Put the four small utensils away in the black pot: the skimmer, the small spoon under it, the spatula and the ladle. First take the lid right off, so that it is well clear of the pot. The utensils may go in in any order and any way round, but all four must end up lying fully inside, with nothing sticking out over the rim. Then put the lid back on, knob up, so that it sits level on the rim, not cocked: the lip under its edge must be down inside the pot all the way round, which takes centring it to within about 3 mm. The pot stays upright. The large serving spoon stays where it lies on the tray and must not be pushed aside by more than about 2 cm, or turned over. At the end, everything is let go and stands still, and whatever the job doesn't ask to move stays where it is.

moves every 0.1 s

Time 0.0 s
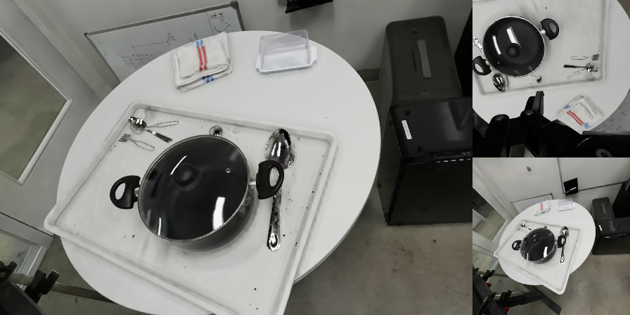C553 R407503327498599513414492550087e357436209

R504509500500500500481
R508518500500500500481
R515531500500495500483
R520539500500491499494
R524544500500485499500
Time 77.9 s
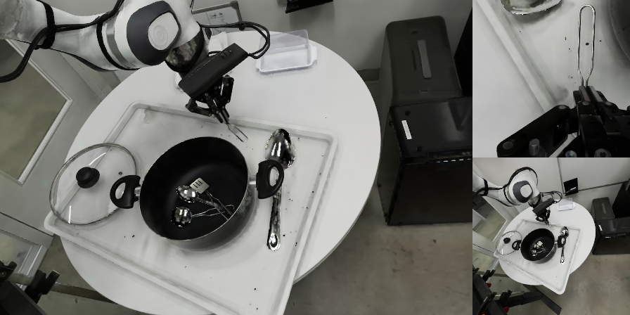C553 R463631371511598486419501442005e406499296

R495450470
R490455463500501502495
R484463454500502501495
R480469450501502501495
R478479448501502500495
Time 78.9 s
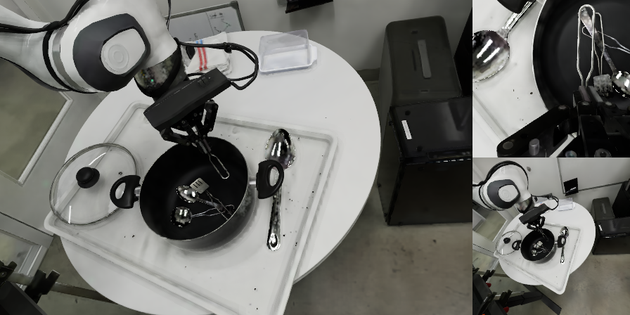C553 R457623342507598483414497448005e404475287

R482524468502503498495
R485530475502502498495
R490534484503501498495
R494535490503501498495
R497532494503501498495
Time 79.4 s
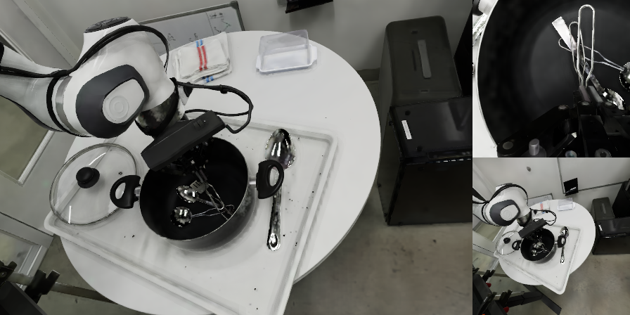C553 R451635332507598483413497450005e405478288

R500521498502501498495
R502516501502501498495
R504512505503500497495
R505511506503500497495
R505509506503500497495
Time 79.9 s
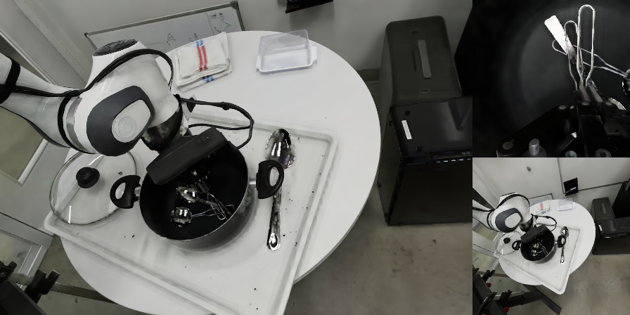C553 R450641331506598483413497450005e407483290

R505509505502500498495
R505509506502500498495
R506509506502500498495
R505509506502501498495
R505508506503501497495
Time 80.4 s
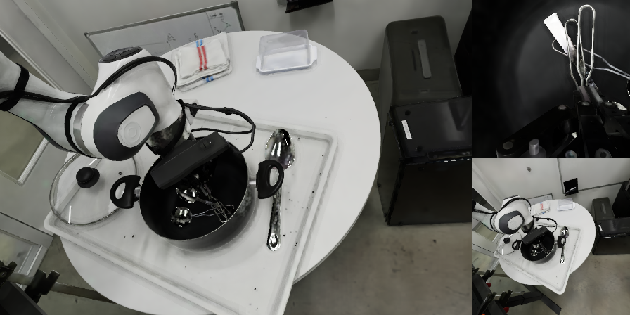C553 R450645331506598482413497450005e407485291

R505508506503501497495
R505505506503500498520
R505503506502500498520
R505501506502500498519
R505500506502500498509
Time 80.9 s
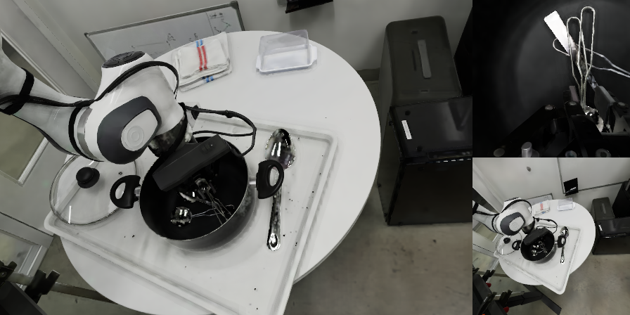C553 R450646331507598483413497450024e407487292

R505499505502500498500
R504499505502500498500
R504500504
R503500503
R502500501
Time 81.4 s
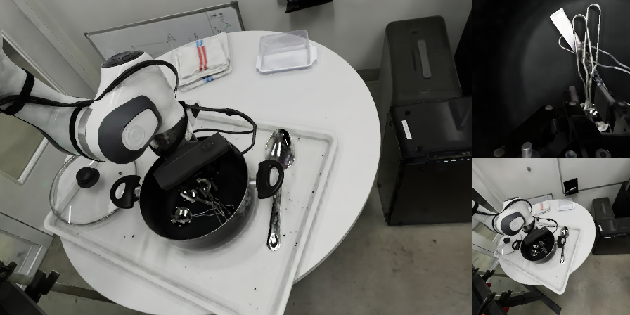C553 R451646332508598484413499450024e407487292

hold
hold
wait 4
R498490500
R496481501
R490467502501498501500
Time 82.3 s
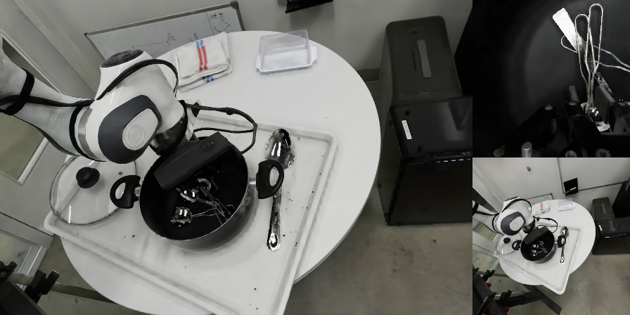C553 R452646332508598485413500450024e407487292

R485455502501497501500
R476447500502495503500
R468443499502493504500
R461445497502491506500
R457448496502489507500
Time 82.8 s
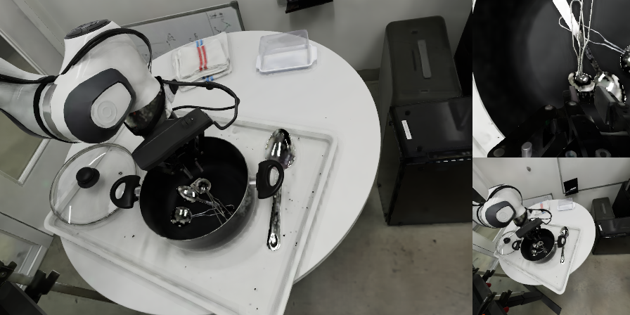C553 R446631338509599490416502445024e404475287

R453454495502488507500
R452459494502487507500
R450465495502487507540
R449469496503486507540
R448474497503486507540
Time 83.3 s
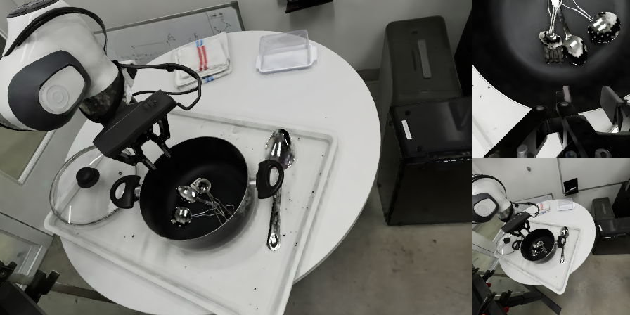C553 R429621341503600495424499435042e400464282

R449477498504486507531
R449481499505486507521
R449483500505486507512
R450485500505487506500
R450487501505487506500
